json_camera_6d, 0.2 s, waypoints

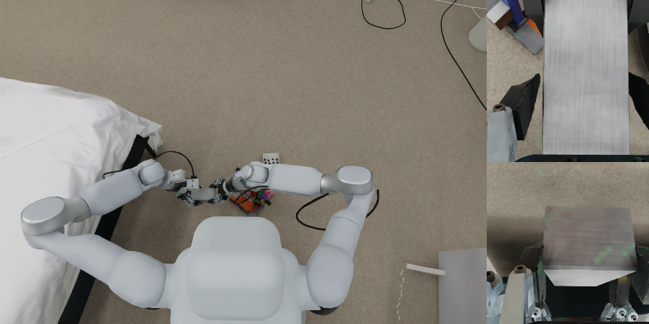R -152 148 1280, -69 34 64, 2 89 -45, 56. L -185 150 1282, 52 37 77, 2 89 -45, 73. Camera 1495, 0 -34 -94
{"right": {"position": [-0.152, 0.148, 1.280], "rotation": [0.723, 0.295, 0.625, 0.022, 0.894, -0.448], "gripper": 0.056}, "left": {"position": [-0.185, 0.150, 1.282], "rotation": [0.854, -0.250, -0.456, 0.024, 0.895, -0.446], "gripper": 0.073}}

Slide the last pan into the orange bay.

{"right": {"position": [-0.152, 0.148, 1.280], "rotation": [0.722, 0.296, 0.625, 0.021, 0.894, -0.448], "gripper": 0.043}, "left": {"position": [-0.198, 0.140, 1.263], "rotation": [0.854, -0.250, -0.456, 0.024, 0.895, -0.446], "gripper": 0.073}}
